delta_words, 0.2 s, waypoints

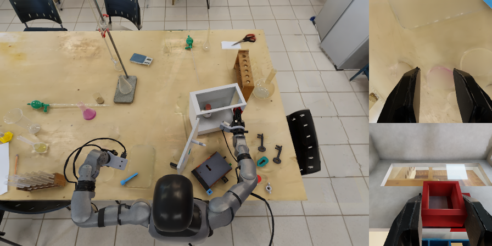R 259 866 492, 3 -1 100, 0 -100 -1, 38. L -335 872 252, 4 96 28, -33 27 -91, 33. Camera 1024, -1 90 44, 100 1 0

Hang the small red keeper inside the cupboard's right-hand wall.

R right 9 down 3 near 2 tipnear 1 cw 2 tipright 1 open 13 L right 0 tipaway 0 open 1
